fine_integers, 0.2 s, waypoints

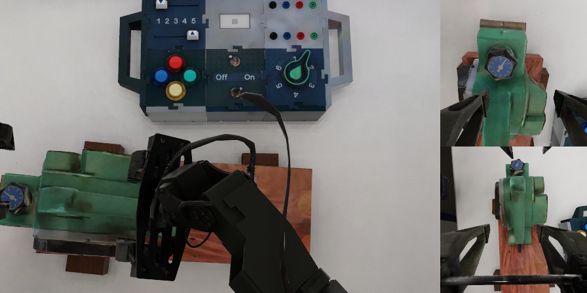R 329 94 282, 1 53 -85, 99 -12 -6, 69. L 381 274 222, 1 -2 -100, 100 -5 1, 69. Camera 295 -14 907, 17 -1 -98, -1 -100 0
32922,9360,28215,-20234,-17533,-5187,6915,38096,27423,22212,22567,21511,-80,6867

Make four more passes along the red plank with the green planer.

33699,10198,26351,-20478,-17901,-5233,7028,36937,27987,21201,22555,21726,-178,6975
